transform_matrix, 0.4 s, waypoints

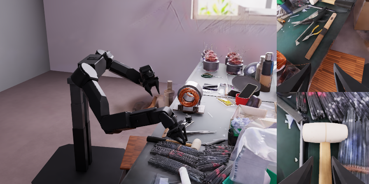R 726 -498 40, 61 -14 -78, -23 -97 0, 34. L 538 -137 152, 43 -59 -68, -90 -36 -26, 43. Base. Camera 708 -1852 789, -15 93 -34, 99 16 0
right matrix: 0.758 -0.230 0.610 0.726 -0.182 -0.973 -0.141 -0.498 0.626 -0.004 -0.780 0.040; gripper: 0.034
left matrix: 0.091 -0.896 0.434 0.538 -0.723 -0.359 -0.590 -0.137 0.685 -0.260 -0.681 0.152; gripper: 0.043
base: 0.000 0.000 0.000

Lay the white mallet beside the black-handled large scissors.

right matrix: 0.756 -0.229 0.613 0.728 -0.187 -0.973 -0.133 -0.494 0.627 -0.014 -0.779 0.033
left matrix: 0.091 -0.896 0.434 0.538 -0.723 -0.360 -0.590 -0.137 0.685 -0.260 -0.681 0.152; gripper: 0.044
